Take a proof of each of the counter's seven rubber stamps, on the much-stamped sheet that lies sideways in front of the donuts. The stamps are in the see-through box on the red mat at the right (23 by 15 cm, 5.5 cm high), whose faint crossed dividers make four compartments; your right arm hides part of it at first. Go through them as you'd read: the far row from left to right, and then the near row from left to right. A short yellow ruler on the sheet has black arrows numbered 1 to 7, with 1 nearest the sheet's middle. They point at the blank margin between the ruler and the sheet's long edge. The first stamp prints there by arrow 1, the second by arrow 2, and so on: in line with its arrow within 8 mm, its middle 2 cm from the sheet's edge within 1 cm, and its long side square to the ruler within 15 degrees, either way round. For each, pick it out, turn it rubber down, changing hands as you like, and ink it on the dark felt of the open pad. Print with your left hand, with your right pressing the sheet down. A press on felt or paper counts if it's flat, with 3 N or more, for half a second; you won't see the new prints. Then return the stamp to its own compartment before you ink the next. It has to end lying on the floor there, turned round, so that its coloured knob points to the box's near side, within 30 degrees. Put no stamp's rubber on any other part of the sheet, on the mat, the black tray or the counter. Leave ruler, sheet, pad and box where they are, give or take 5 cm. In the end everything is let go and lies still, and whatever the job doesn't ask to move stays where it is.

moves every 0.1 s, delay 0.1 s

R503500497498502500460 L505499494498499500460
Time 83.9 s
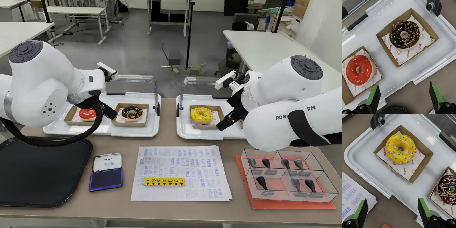C540 R554620382481585549576481562088e602509260 L446618388519585549585511448087e399510263

R505500493496504501460 L510498488495498500460
R509499488494507502460 L519494480492496500460
R510499485493509502460 L522492476490494499464
R512500484493509502460 L523493474490494499473
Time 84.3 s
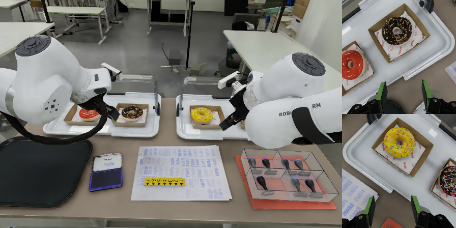C540 R557620378483588544581487557062e603509257 L451617382517589542587506451060e399510260

R511500485493508502467 L522494474490495500482
R511500484492508502476 L523495474489495500492
R512500484491509502485 L525493474489494499500
R507499489495506501494 L516495484493496499500
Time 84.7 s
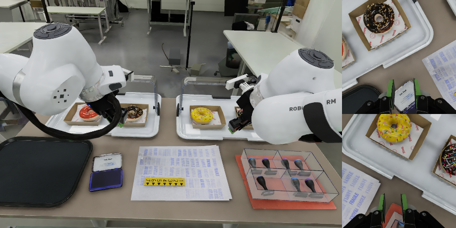C540 R562621372485592536588495547027e605510251 L461615371515595529591499458037e399510256

R507499490495506502500 L515496483493497500500
R509500487493508502500 L518496478491495499500
R513499483492509502500 L527493472489495499500
R507497490495506501500 L517494483493497500500
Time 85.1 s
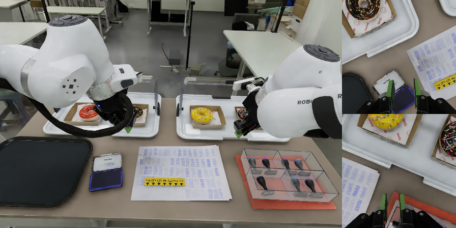C540 R565621367487595529593502537024e606511247 L469613362514597518593493464038e399510255

R507500489495506502500 L515497484493496500500
R510502486493509502500 L519496479491495499500
R513500483492509502500 L526494472489495499500
R514498480490511503500 L521493479491496500500
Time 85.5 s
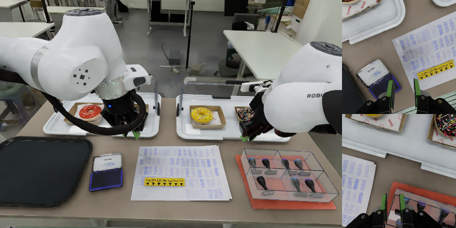C540 R569621362487597521596507526024e606511244 L476612353514599507595489471038e400510256

R514500480489512504500 L514497487494497500500
R512499486493508502500 L509499492496498500500
R508498489495506501500 L504499496
R506500488494507502500
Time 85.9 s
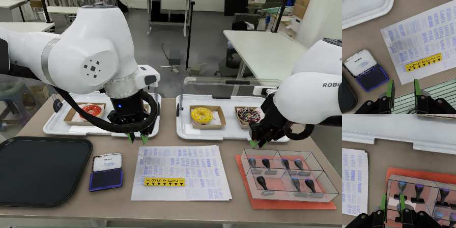C540 R574621355486598511599513510024e607513240 L481610347514599499596487476038e401510258

R508500489494506502500
R506499492496504501500
R504499493497504501500
R502499496498503501500
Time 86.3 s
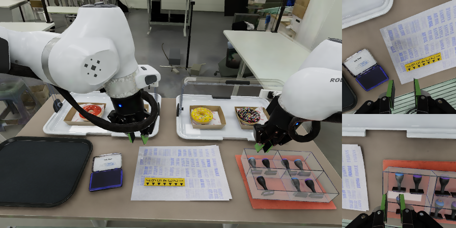C540 R577622351484599505599516501024e607513238 L482610347513599499596487476038e401510258

R503499496498502501500
R503499494498503501500
R505499493497504501500
R504499494498502501500
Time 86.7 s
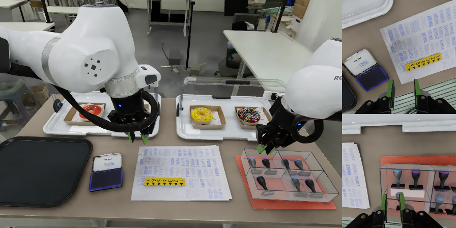C540 R578622349483599502599517496024e607513238 L482610347513599499596487476038e401510258

R502500497
hold
hold
hold
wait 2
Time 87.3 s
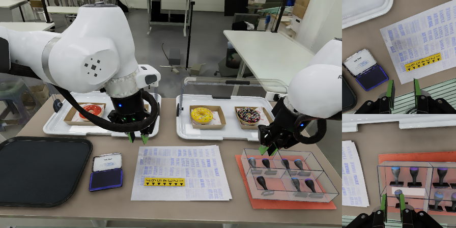C540 R579622348483599501598517495024e607513237 L482610347514599499596487476038e401510258

hold
hold
R501506502500499500500
R502512504500497500500
R500526505500497500500
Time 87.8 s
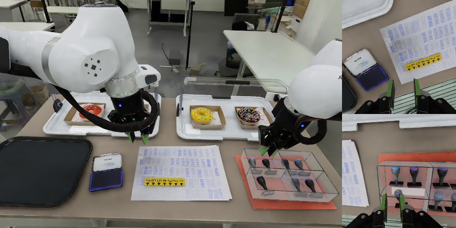C540 R579623348483598501598517496024e607513238 L482610347514599499596487476038e401510258

R497535505500498500500
R497527503
R496524503
R495526502
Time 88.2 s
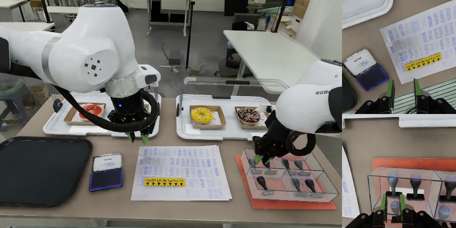C540 R579634349483599500599517499024e606511247 L482610347513599499596487476038e401510258

R495528501
R497520502
R497505502
R498503501
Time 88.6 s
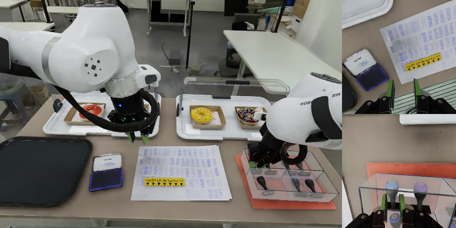C540 R577642349483598500598517499024e605510254 L482610347513599499596487476038e401510258

R499503501
R500502501
L501500500
hold
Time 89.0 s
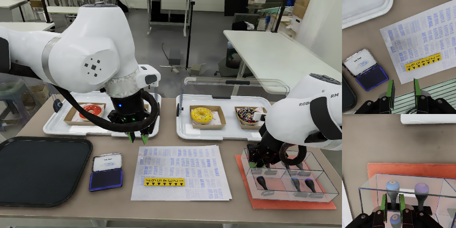C540 R577643349483598500598517499024e605510255 L482610347513599499596487476038e401510258

R500500501500499500476 L506498500499502496500
R500500501500499500476 L511497500498504492500
R500500501500500500479 L517495501497506488500
R500500500499500500485 L520495501496507487500
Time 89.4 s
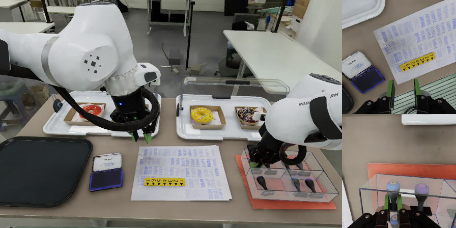C540 R577643349483598500598517500015e605510255 L485609347521598496594479473038e401510259

R501489500500500500485 L523494501495507486500
R503478500500500500486 L523494501496507486500
R507466499 L520495501496507488500
R509463497 L517495500497506489500
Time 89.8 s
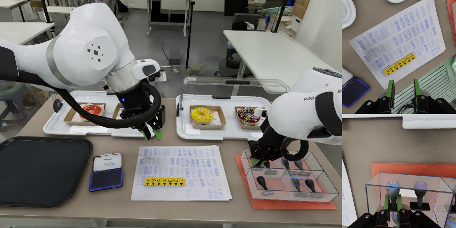C540 R578637350482598501598518499015e606510251 L494607347538591487585460466038e401510264

R508468499 L514495501497505491500
R502474498500498499490 L516495500497506490500
R498478498501496500490 L520494500496507488500
R486479496505491500490 L522494502495507486500
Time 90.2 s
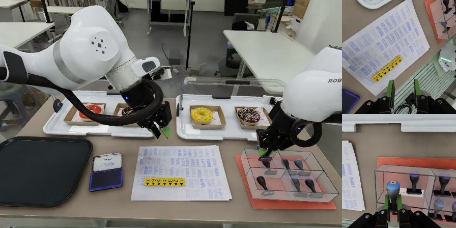C540 R579625349482598501598518501014e608512241 L501604347550584479575446461038e403510268

R476479494507487501490 L521494502496507486500
R469481491508486501490 L520493501496507487500
R471482493508486501490 L520493500496507488500
R482487496506490501490 L513496501497505492500
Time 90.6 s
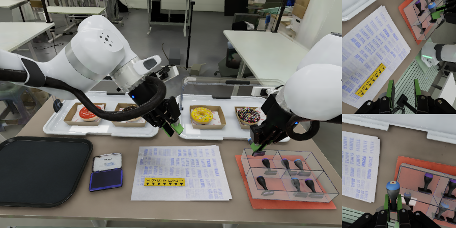C540 R569616348480598507596518522014e611515234 L510602347562571468558430458038e406511275

R481487495506490501490 L513496502497505492500
R477484495508487501490 L515494500497506490500
R478486494506490501490 L514496501497504491500
R479488494506490501490 L513498502498504492500
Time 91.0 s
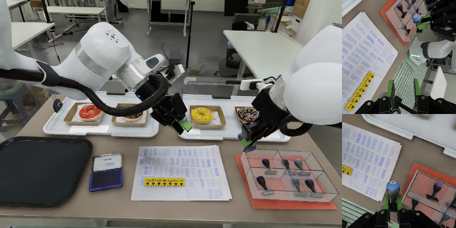C540 R559610346477596513591516539014e615517230 L516599348568561460545422458038e410512281

R477488496508486501490e504504494 L515494499498506490500
R479488496506490501490 L511495501498504493500
R481494495506490501490 L506500503498502496500
R478497497508486501490 L504498500499502497500
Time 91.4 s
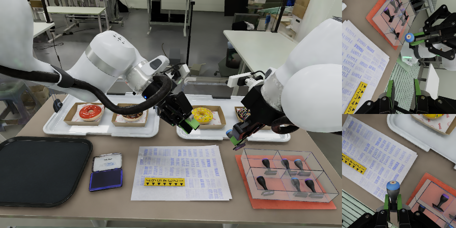C540 R550606344473595518582513555014e618518228 L521598348572552454534416458038e413514287

R470499494509484502490 L503498499499502498500
R475501494508487501490
R484501498506490501490
R487501498505492501490
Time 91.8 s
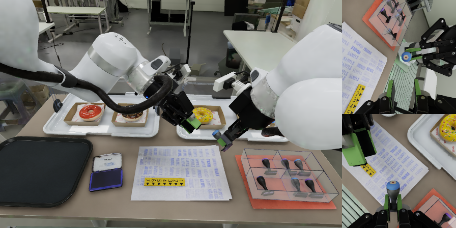C540 R540605343468592522569507572014e621518230 L522598348572550452531415458038e414514288

R488500498504493501490
R490501498504494501490
R492500499503495500490
R494500499502496500490
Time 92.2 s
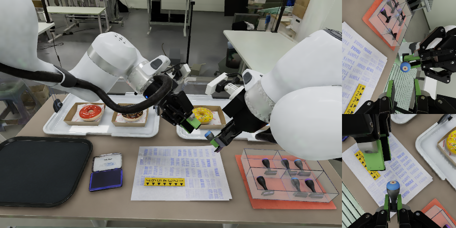C540 R535605342464590524562503579014e622518232 L522598348572550452531415458038e414514288

R495500500502497500490
R494500500502496501490
R493501499502496501490
R494501499502497500490
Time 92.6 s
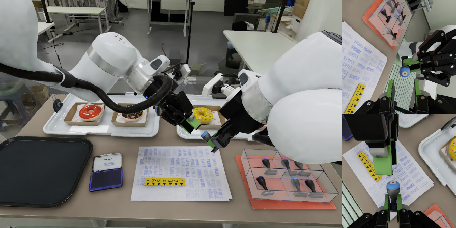C540 R532605342463589525557501582014e623517233 L521598348572550452532415458038e414514288

R498500500
hold
hold
hold
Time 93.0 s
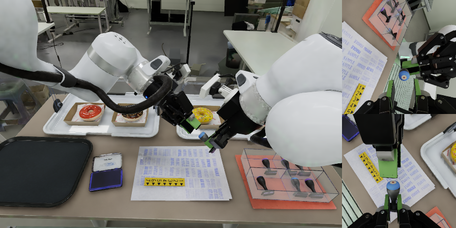C540 R531605341462589525556500583014e623517234 L521598348572550452532415458038e414514288

hold
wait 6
L505502498
L509504496500500499500
L516508493
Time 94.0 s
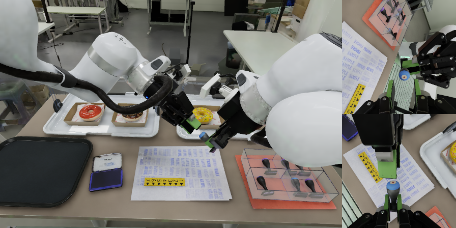C540 R531605342462589525556500583014e623517233 L522598347572550452532415458038e414514288

L519511492500500498500
L515509494
L509505496
L503501499
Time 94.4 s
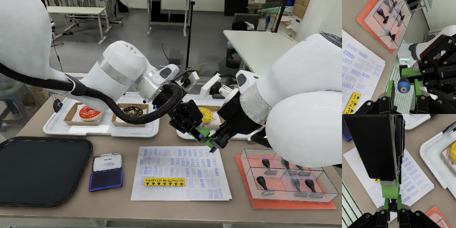C540 R531605342462589525556500583014e623517233 L528602344573549452530415458038e417515289

L502500499
hold
hold
hold
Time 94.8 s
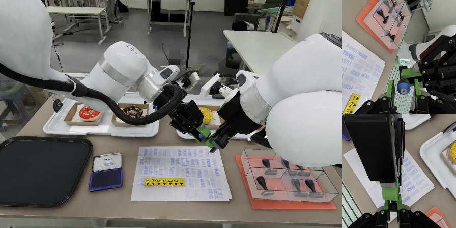C540 R531605342462589525556500583014e623517233 L529602344573549452530414458038e417515289

hold
L501500501500500500462
L501500500500500500462
L501500500500500500465
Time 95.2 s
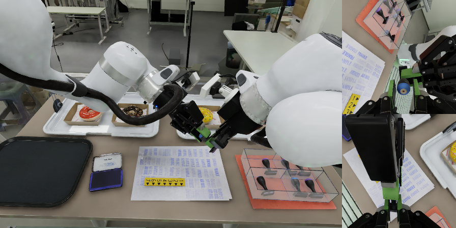C540 R531605342462589525556500583014e623517233 L529602344573549452530414458030e417515289

L500500500499500500475
R500499499500500500514 L500499500499500500477
R501498499500500500510 L500499500500500500477
R505489497500500500510 L500499500500500500477
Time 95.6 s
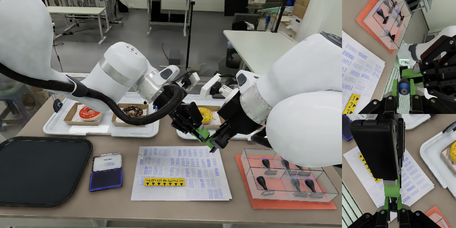C540 R532605341462589525556500583018e623517233 L529602344573549452530414458023e417515289

R509481495
R509484496497503501500 L494503500500499503490
R506494499495507501500 L488505499501497505490
R502509506493511502500e485494504 L476508498503494509490
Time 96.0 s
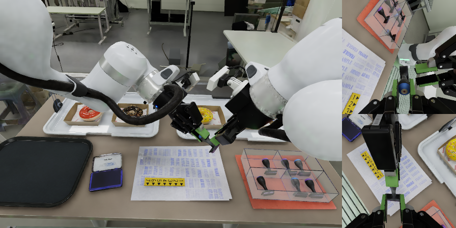C540 R535599340463589525559502581024e625520228 L528603344572550453532415459023e416515288

R499515509492514502500 L467510496503492513490
R499512507494509501500 L476508496502494510490
R498511507495509501500 L478508497502494509490
R498512506493513503500 L473513499502492512490
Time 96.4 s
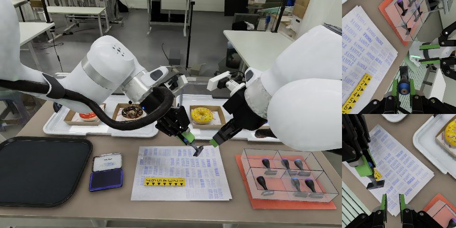C540 R535604342465591522571511569024e619517231 L518606343568562461548422460023e410512280

R499513507494510502500 L473510497503494511490
R498513508494510502500 L473506495503494510490
R498513508492513502500 L471511498502492513490
R499513507494509501500 L473511497502494511490
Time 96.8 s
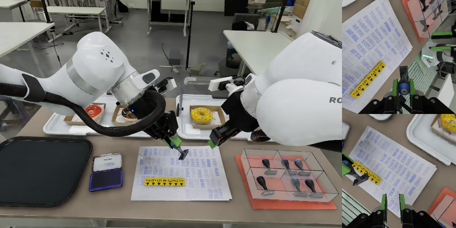C540 R536610344466592519582519554024e615515235 L507610343561574470564432464023e405510273

R498513508494509501500 L474507496503494510490
R497513507493513503500 L470511498503492513490
R499512506494510502500 L473510497503494511490
R498513508494510501500 L474507496502494510490
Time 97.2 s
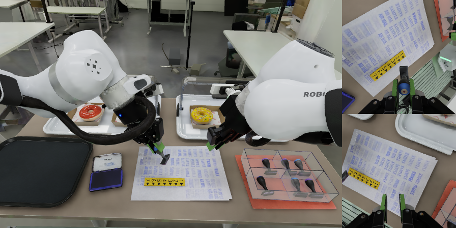C540 R536616347466593515589526538024e611513241 L495614342550584479578445469023e401510266

R498513508492513502500 L470511498502492512490
R498513507494510501500 L473510498503494511490
R498513508494509502500 L475507497503494511490
R498513507493513502500 L470510498503492513490
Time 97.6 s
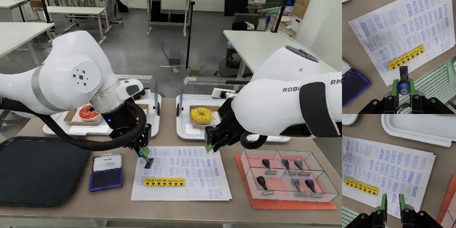C540 R536621349467594512593530521024e606511247 L484618341539591486588458475023e398510259

R499513507494510502500 L473510499503493511490
R499513509494510502500 L474508497503493510490
R498514508493513502500 L470510497503492513490
R499513508494510501500 L473509498502494511490
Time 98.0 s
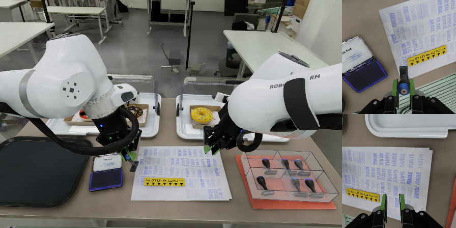C540 R536626352466594508594534501024e603510253 L473622340525597493595475484023e397511253

R498513508494510502500 L474507497502494510490
R498512507493512503500 L471509498502493512490
R500513507494509502500 L473508498503494511490
R499515509494511501500 L481507498502495508490
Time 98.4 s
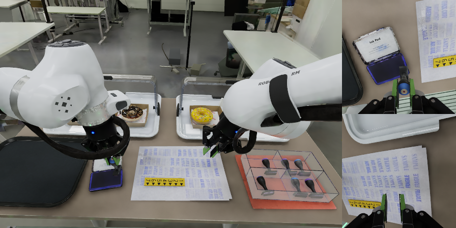C540 R536632354465593505592536483024e600509261 L461626339509600498599491494023e398512248

R498514509493513502500 L483508498501496507490
R499512507495509501500 L487508499501497506490
R499508506496506501500 L495508500501499503490
R498505504497505501500 L499509501
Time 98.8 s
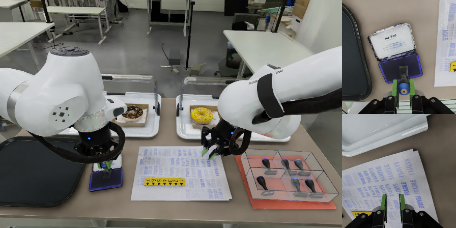C540 R536637356464593502588535467024e598510267 L455629338501600499600499499023e399512246

R499506503497505501500 L499511502
R500505504498503501500 L500507502
R500502503 L500506501
R499501502 L499506499
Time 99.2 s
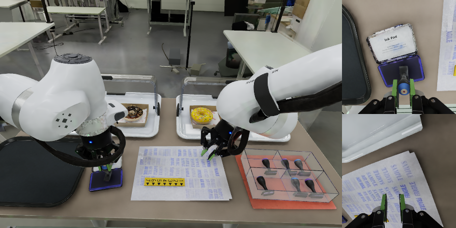C540 R536639357463593501585534461024e597510270 L455632339500600500600500499023e400512248

L499508499
L499506500
L500505499
L499505499
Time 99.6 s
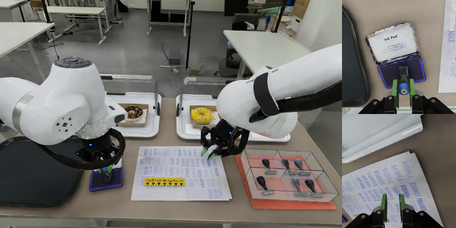C540 R536639357463593501585534461024e597510270 L455634338500600500600500499023e400512248

L499504499
L499504499
L499504499
L499504499
L499504499
L499504499
L499504499
L499504499
L499504499
L499504499
L499504499
L499504499
L499504499
L499504499
L499504499
L499504499
L499499499
R499500500 L499493499
L506485498
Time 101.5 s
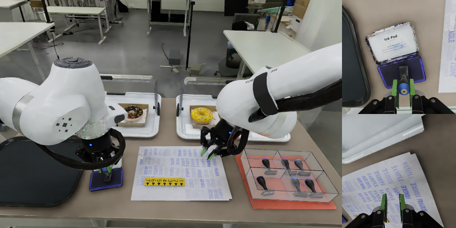C540 R535639358463593501585535461024e597510270 L455634338500600500600500499023e400512248

L512479497
L525487494
L532497493
L534502493
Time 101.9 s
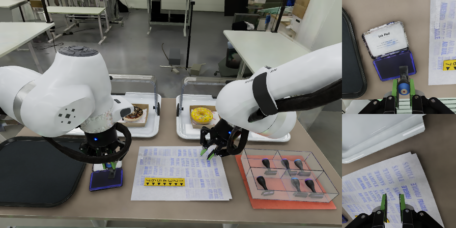C540 R535639358463593501585535461024e597510270 L461628337500600500600500499023e400512247

L533500495
L533499495
L536500493
L524501496
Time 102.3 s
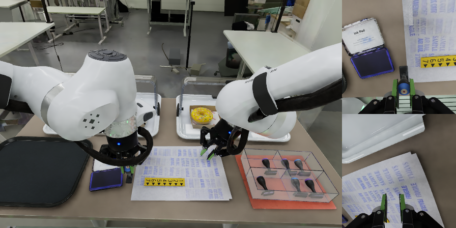C540 R535639358463593501585535461024e597510270 L476628334500600500600500499023e404511252

L522500498
L527499497
L538500494
L525501496
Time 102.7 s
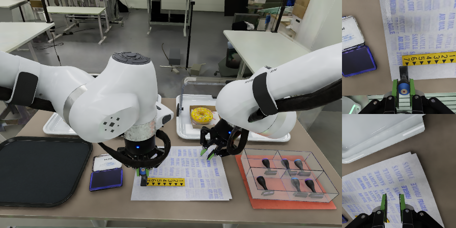C540 R535639358463593501585535461024e597510270 L487628331500600500600500499023e407511258

L521500498
L527499496
L536500493
L524501496
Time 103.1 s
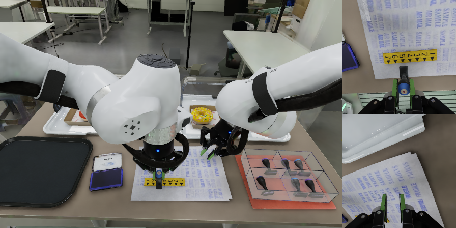C540 R535639358463593501585535461024e597510270 L499628329500600500600500499023e411511264

L516500499
L517499498
L520500496
L515501498
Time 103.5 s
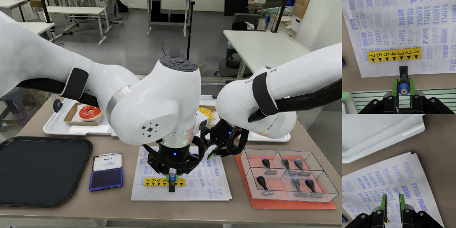C540 R535639358463593501585535461024e597510270 L507628327500600500600500499023e414511270

L510500500
L508499499
L508500499
L507500500
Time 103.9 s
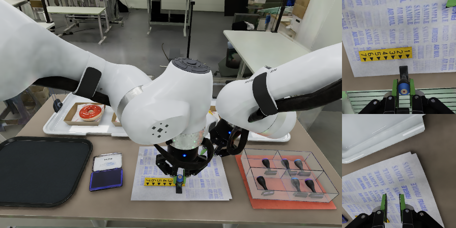C540 R535639358463593501585535461024e597510270 L511628326500600500600500499023e416512274

L507500499
L507500499
L505500499
L503500500
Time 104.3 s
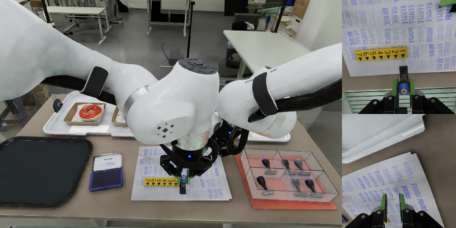C540 R535639358463593501585535461024e597510270 L514628326500600500600500499023e417512276

hold
hold
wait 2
R500506501500501500500 L500504501501499501490
R499511502 L499508502
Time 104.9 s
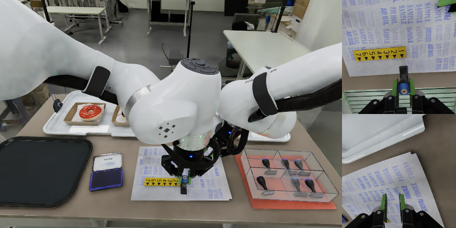C540 R535639358463593501585535460024e596510271 L514628326500600500600500499023e418513276

R499513501 L500512501
R498509500 L501512501
R498504500 L500511501
R499504500 L501509501
